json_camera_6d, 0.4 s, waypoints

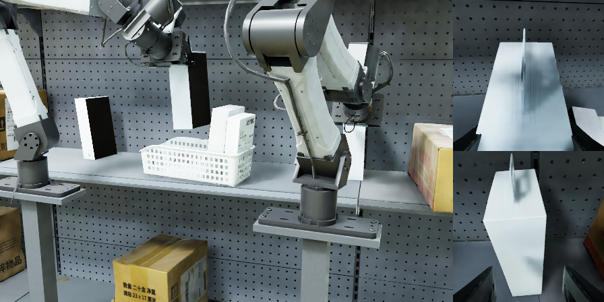R 298 -77 1069, 28 14 95, 95 9 -30, 51. L -105 -210 1108, 42 19 89, 90 1 -43, 48. Camera 305, 0 -98 -21
{"right": {"position": [0.298, -0.077, 1.069], "rotation": [0.124, -0.986, 0.111, 0.951, 0.086, -0.297], "gripper": 0.051}, "left": {"position": [-0.105, -0.210, 1.108], "rotation": [0.092, -0.981, 0.168, 0.903, 0.011, -0.429], "gripper": 0.048}}

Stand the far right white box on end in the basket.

{"right": {"position": [0.293, -0.090, 1.072], "rotation": [0.056, -0.998, 0.031, 0.975, 0.048, -0.217], "gripper": 0.051}, "left": {"position": [-0.106, -0.211, 1.109], "rotation": [0.088, -0.983, 0.163, 0.906, 0.011, -0.423], "gripper": 0.042}}
